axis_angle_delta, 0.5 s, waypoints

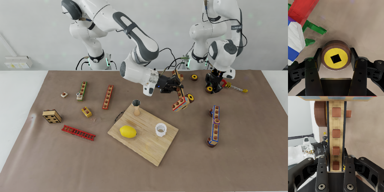R 465 157 178, -6 87 -50, 3 -50 -87, 32. L 346 408 11, 0 1 -100, 93 36 0, 53. Camera 1043 -50 897, -59 1 -81, 1 100 1

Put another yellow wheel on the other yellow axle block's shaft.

right gripper: 0.0
left position: 0.3 0.0 0.0; rotation: -0.28 0.96 0.01 0.5; gripper: 1.2
